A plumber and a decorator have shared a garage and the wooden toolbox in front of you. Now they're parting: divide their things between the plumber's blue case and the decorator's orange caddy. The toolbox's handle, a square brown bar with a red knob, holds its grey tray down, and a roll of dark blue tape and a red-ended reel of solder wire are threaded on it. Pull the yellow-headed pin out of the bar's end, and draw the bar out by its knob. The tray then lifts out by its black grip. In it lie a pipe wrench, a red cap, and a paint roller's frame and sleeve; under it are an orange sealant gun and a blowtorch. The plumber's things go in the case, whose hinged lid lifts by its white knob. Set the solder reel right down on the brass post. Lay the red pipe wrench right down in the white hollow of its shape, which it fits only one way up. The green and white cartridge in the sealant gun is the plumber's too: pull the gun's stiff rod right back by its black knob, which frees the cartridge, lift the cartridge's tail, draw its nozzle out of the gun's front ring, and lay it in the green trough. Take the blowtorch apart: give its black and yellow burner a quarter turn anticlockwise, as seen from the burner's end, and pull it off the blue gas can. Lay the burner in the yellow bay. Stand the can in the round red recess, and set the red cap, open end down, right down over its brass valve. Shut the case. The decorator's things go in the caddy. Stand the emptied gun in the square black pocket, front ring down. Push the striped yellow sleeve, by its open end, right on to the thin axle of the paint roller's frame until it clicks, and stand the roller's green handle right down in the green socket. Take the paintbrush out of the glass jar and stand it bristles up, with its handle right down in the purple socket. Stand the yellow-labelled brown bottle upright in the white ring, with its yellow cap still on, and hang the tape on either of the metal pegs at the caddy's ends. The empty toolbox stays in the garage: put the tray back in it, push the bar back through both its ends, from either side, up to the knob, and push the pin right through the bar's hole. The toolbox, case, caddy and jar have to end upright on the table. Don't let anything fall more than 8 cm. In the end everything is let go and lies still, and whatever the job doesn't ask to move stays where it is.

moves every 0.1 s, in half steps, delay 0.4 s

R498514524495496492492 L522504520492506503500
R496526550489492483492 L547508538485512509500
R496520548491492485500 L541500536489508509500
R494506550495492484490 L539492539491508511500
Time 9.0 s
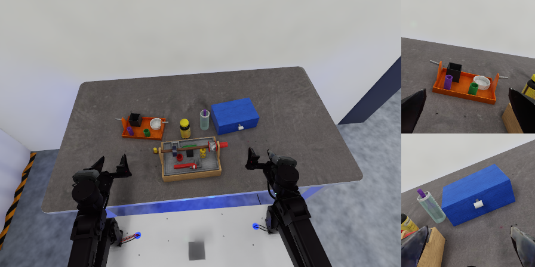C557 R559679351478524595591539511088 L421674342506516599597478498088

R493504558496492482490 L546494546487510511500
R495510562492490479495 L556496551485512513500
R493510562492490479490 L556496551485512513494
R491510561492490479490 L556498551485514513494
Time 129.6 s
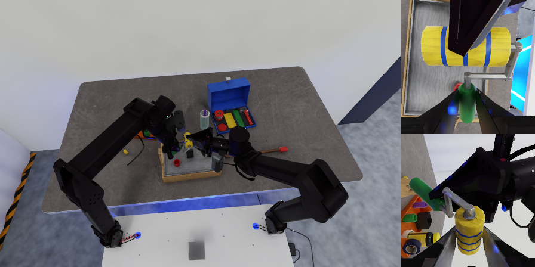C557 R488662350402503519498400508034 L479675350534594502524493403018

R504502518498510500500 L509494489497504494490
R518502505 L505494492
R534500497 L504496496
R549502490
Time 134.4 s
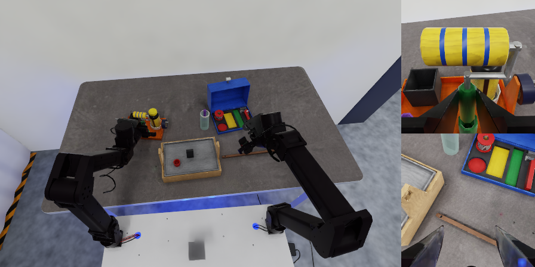C557 R548677362471580553585495553055 L435695395512542590599499487018

R498494502
R498496502
R498496502
R498494504
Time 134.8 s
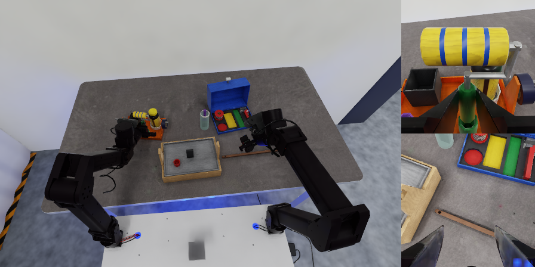C557 R549678362473583549587499549055 L435695395512542590599499487018

R498496504
hold
hold
hold
hold
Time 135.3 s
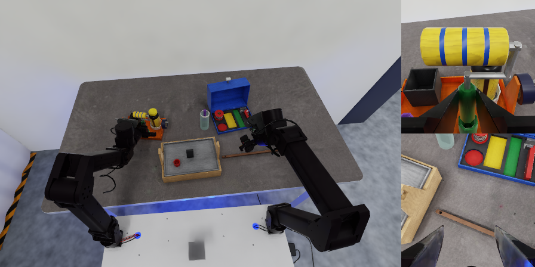C557 R549677362473583549587500549055 L435695395512542590599499487018

L500510500
L500520498502500498490
L500526498
L500522500
L500524500
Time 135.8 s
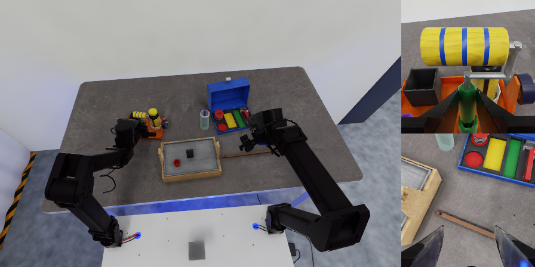C557 R549677363473582549587499549055 L435695395512542590599499487018

L500526500
L500518500
L500512500
L500512500
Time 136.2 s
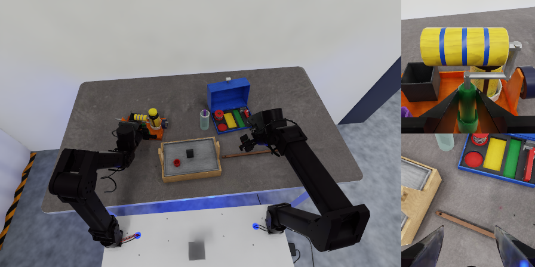C557 R549677363473582549587499549055 L435700395512541590599499487018

L500516500
L500512500
L500512500
L500512500
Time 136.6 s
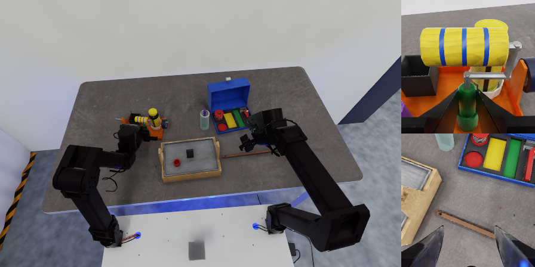C557 R549677363473582549587499549055 L435703395512541590599499487018

L500510498
hold
hold
hold
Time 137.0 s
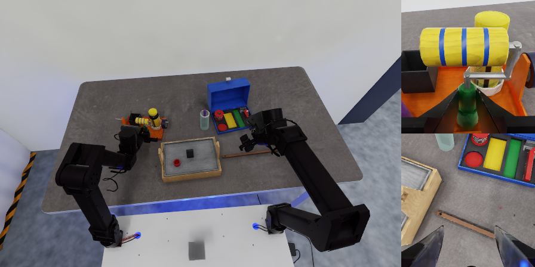C557 R549677363473582549587499549055 L435706395512541590599499487018

hold
L500502500500500500516
L500502500500500500516
L500502500500500500513
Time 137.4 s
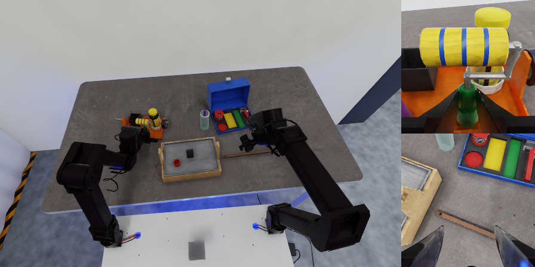C557 R549677363473582549587499549055 L435706395512541590599499487018

hold
hold
hold
hold
L496482474
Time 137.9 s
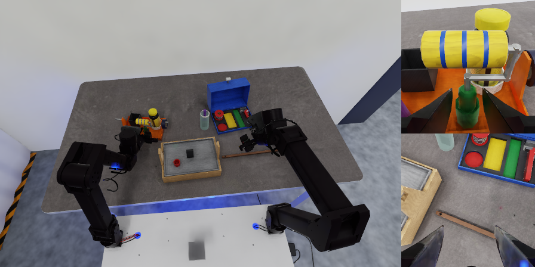C557 R549677363473582549587499549055 L435706395512540591599499487032

L492462449
L495436439498506502500
L497426438496510506500
L509422445491524511500
L518422453485534515500
L532432456483540517500
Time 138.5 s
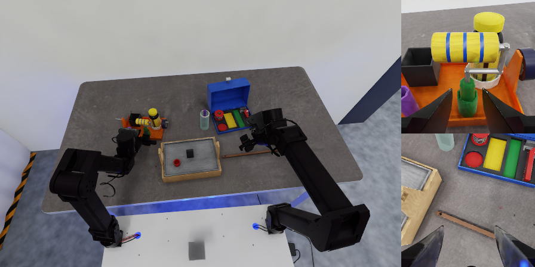C557 R549677363473582549587499549055 L435703390512541591599499487032

L542444453483542517500
L550464450480542518500
L556468450482542519500
L562480449482542519500
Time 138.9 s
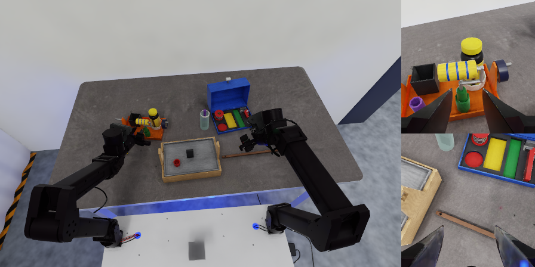C557 R549677363473582549587499549055 L436685380523544587596504472032

L566486449485540517500
L570496450485540517500
L570502454484538519500
L545502470491526513500
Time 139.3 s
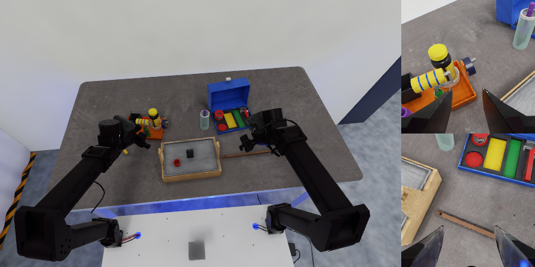C557 R549677363473582549587499549055 L446676373538556573585509449032

L543508471491524511500
L555510470489530515500
L544506476491524511500
L542512477491524513500
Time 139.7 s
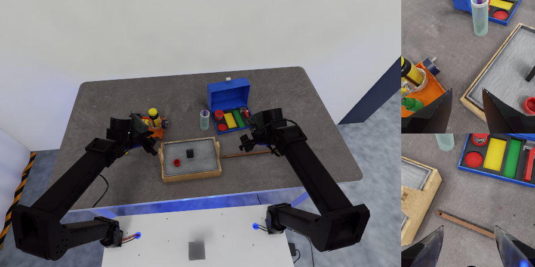C557 R549677363473582549587499549055 L457676365547566559571511431032

L552516476489528515500
L562520475487536517500
L554520478487532517500
L535514485489524513500
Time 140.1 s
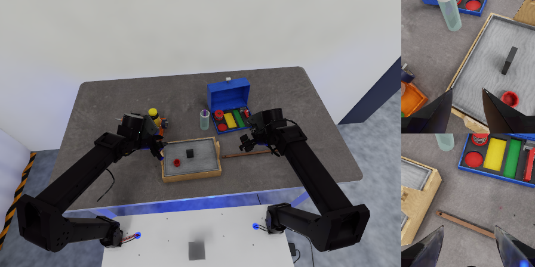C557 R549677363473582549587499549055 L466678360550573546558511419032

L529510488491522511500
L527508492491522511500
L527508492491522511500
L519506492491518509500
